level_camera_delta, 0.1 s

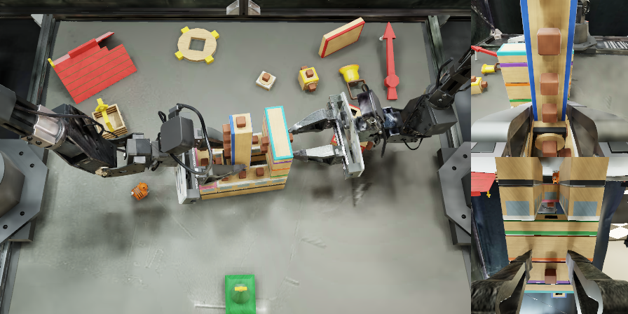R 101 738 333, -99 -1 -14, 14 1 -99, 35. L 5 724 302, 96 25 12, 12 2 -99, 31. Camera 839, 0 92 38, 100 0 0

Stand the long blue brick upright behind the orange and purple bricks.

R500500500500500500499 L502502507500499500469
